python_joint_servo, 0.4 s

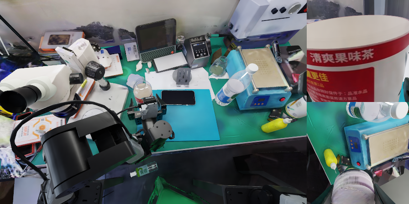R joints -4 73 96 -90 0 -91, 239 -325 307, 39 -4 -92, 92 -5 39, 40. L joints -58 125 40 66 -72 -16, 333 78 63, 96 26 -10, 25 -97 -2, 98. Camera 78 31 596, 42 2 -91, 4 -100 -1
right.servo_j([-0.069, 1.275, 1.677, -1.569, 0.007, -1.584])
right.gripper.move(0.040)
left.servo_j([-1.018, 2.179, 0.698, 1.157, -1.259, -0.284])
left.gripper.move(0.098)

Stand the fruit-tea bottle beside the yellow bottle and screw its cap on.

right.gripper.move(0.030)
left.servo_j([-1.018, 2.186, 0.697, 1.180, -1.259, -0.272])
left.gripper.move(0.038)
